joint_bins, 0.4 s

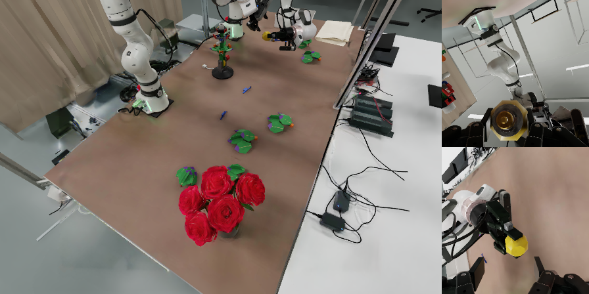R joints 26 -5 18 -123 36 152 33, 446 -38 386, 23 60 -77, -17 -75 -64, 67. L joints -8 46 -22 -88 -76 85 -27, 462 15 305, -57 -81 15, 79 -48 39, 45. Camera 859 -1159 866, -32 51 -80, 86 50 -3

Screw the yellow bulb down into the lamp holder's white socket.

128 135 131 131 127 134 131 196 129 128 124 127 120 124 106 13
